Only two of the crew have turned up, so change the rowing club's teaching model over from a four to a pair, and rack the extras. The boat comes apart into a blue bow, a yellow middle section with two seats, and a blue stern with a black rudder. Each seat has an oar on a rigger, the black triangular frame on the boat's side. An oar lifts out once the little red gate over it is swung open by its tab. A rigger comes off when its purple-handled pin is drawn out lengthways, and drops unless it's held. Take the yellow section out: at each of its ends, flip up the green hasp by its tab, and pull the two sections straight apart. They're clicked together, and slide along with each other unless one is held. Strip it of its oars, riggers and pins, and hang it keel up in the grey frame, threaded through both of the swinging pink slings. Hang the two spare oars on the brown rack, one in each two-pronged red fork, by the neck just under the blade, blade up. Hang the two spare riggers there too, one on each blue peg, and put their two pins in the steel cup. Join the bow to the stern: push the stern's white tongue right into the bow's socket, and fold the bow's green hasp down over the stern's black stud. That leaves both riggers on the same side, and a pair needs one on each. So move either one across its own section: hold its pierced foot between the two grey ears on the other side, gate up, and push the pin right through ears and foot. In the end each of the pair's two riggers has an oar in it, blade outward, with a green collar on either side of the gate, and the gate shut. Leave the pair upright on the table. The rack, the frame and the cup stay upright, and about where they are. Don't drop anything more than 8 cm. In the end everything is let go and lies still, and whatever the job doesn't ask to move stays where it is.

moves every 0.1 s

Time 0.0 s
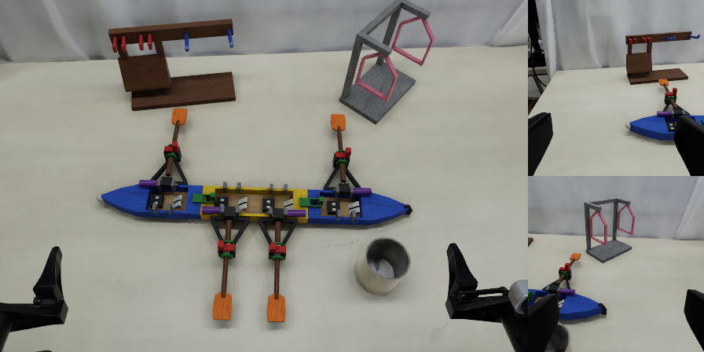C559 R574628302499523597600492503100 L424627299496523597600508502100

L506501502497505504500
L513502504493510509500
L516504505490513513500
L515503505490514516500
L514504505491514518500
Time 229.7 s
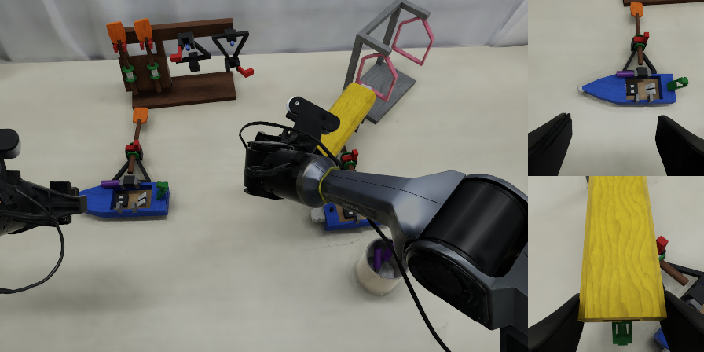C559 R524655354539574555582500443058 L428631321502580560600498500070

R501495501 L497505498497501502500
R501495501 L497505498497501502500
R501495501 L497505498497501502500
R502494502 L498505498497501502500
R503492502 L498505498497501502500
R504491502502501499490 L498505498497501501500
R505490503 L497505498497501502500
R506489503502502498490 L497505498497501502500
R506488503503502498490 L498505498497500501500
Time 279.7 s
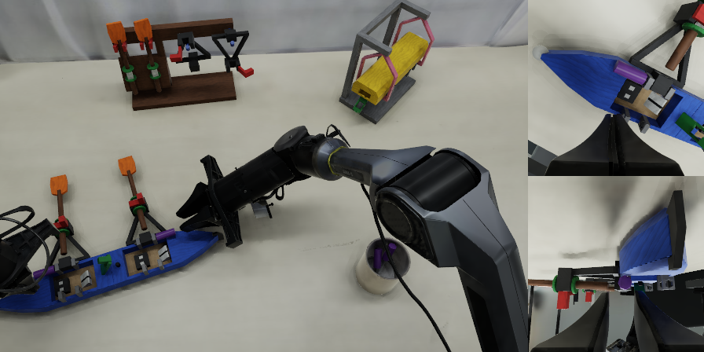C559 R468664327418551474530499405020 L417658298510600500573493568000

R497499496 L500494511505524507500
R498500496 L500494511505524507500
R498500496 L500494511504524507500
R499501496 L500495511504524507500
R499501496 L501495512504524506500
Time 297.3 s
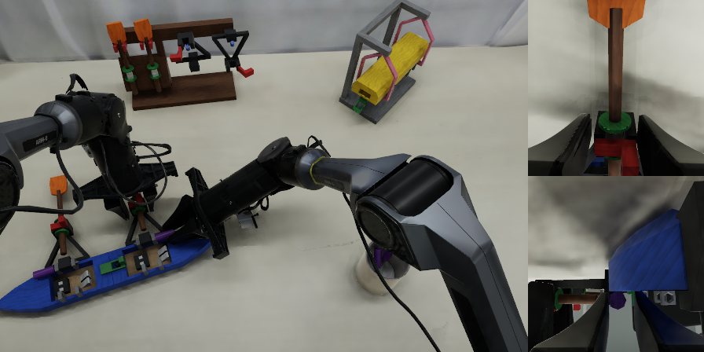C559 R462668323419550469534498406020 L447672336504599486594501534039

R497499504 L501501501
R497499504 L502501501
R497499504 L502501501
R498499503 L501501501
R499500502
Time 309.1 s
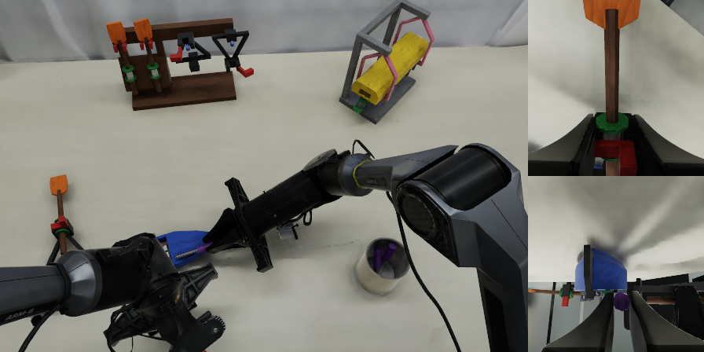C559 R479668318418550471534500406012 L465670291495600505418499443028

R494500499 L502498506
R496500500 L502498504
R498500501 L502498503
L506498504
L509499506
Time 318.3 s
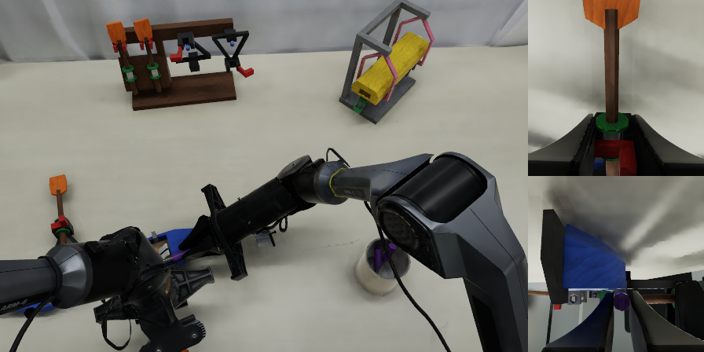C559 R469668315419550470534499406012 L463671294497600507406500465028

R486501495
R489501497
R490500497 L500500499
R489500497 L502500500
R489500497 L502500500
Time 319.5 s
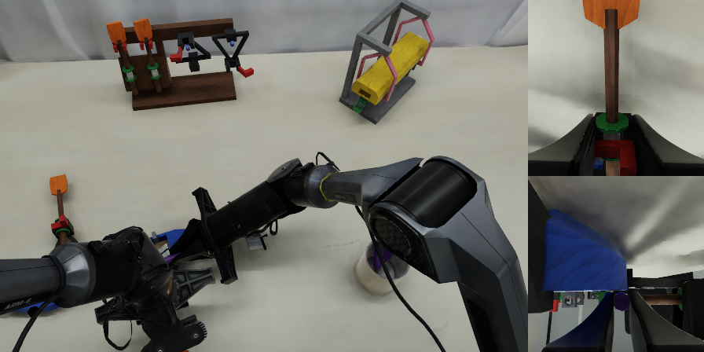C559 R465668313419551470534498406012 L463671294496600506406499465028

R499499500 L498499500
hold
hold
hold
hold
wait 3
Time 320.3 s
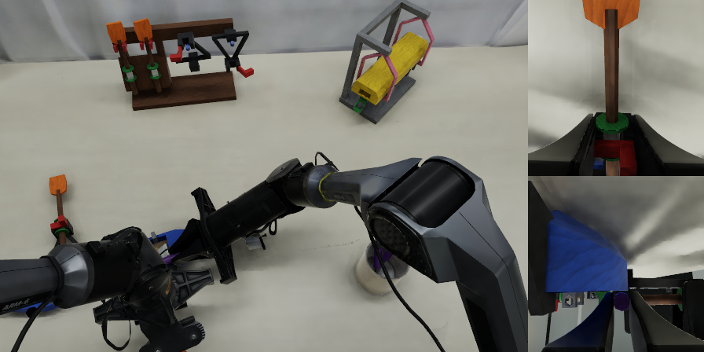C559 R465668313419550470534498406012 L462671294496600506406499466028

hold
hold
hold
R500499500500500501514 L501500500500500500515
R500499500500500501509 L501500500500500500515
R500499500500500500506 L500500500500500500510
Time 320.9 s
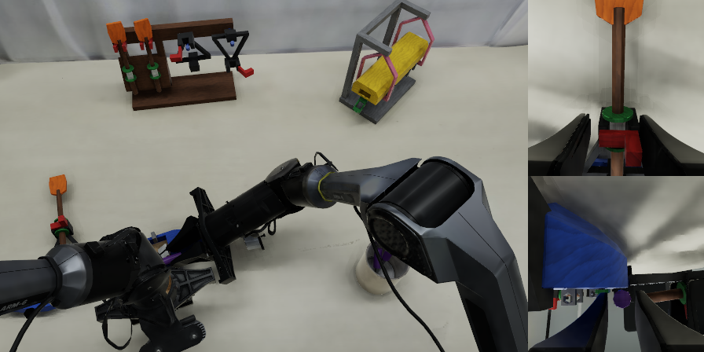C559 R465668313419549470534498406022 L463671295498600508406501467040

L498501498
R502502501 L497501497
R503502502 L496501497499498502500
R511497505 L496492495498498502500
R519493507 L497483494498498502500
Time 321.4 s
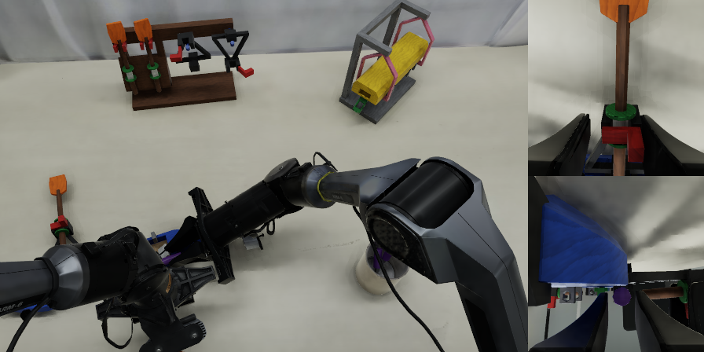C559 R465667313418549469535499406021 L464669295500600509406503467041

R526488508 L497476493498499503500
R531485509 L496473492497498503500
R533481502 L495471492497498503500
R533477494 L495470491496498503500
R532474488 L494468491496498503500
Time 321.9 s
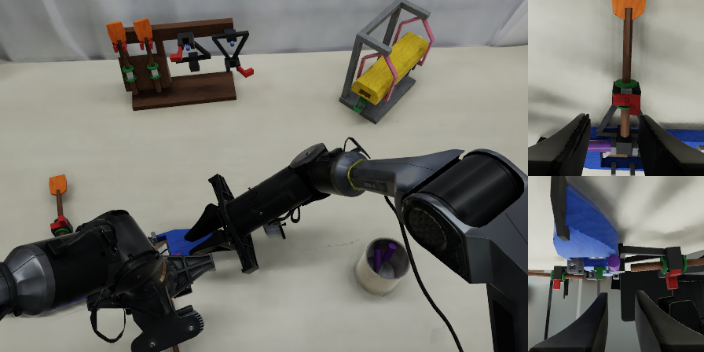C559 R474658314418549469535500406021 L465657296500599511405504468041

R531473486 L494465491496498504500
R528477487 L494469491496498504500
R525481488 L493473491496498504500
R518490493 L493485491495498503500
R513497497 L494494492495498503500
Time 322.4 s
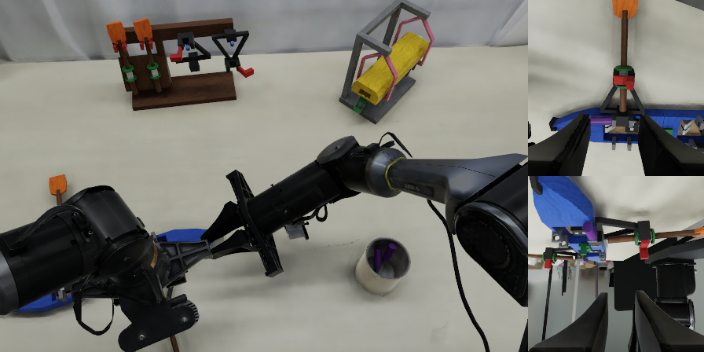C559 R481648310418548469535500406021 L465645295499599511405503468041

R509501499 L495500492496498503500
R508503500 L495501493496498503500
R508503500 L495501494496498503500
R508503500 L495501494497498503500
R508503500 L495501494497497502500
R508503500 L495502494497497502500
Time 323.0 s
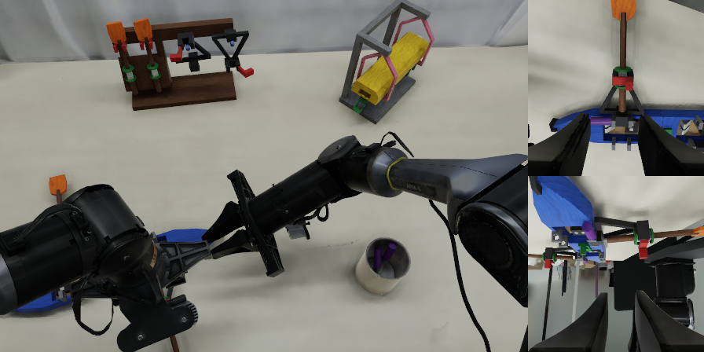C559 R482648310418548469535500406021 L464645295499599510405503468041

R507503500 L495502494496498503500
R506502500 L495502494496498503500
R503501500 L495502494496498503500
R502500500 L495502494496497503500
R502501500 L495502494496497503500
R502501500 L495503494496497503500
R502501500 L495503494496498503500
R502501501 L495502494496498503500
R502501501 L495502494496497503500
R502501500 L496503493496497503500
R502501501 L496503493496497503500
R502501501 L495503494496498503500
R502501501 L495502494496497503500
R502501501 L495503494496497503500
R502501500 L495503494496497503500
L495503494496498503500
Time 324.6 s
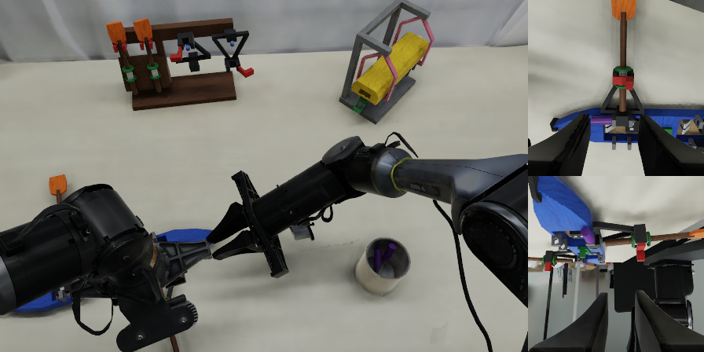C559 R483649309419549469535499406021 L465644295500599511405503468041

L495503494496498503500
L495503494496497503500
L495503494496497503500
L495503493496497503500
L495503493496498503500
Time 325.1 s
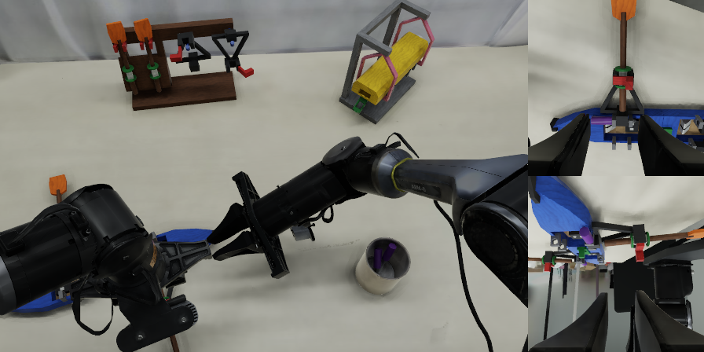C559 R483649309419549469535499406021 L465644295500599511405503468041

L495503494496498503500
L495503494496497503500
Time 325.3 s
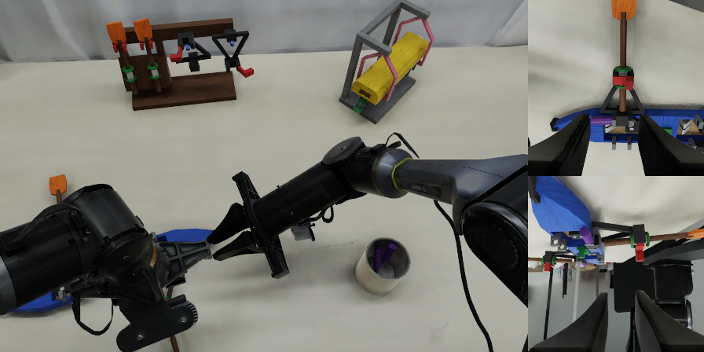C559 R483649309419549469535499406021 L465644295500599511405503468041

done
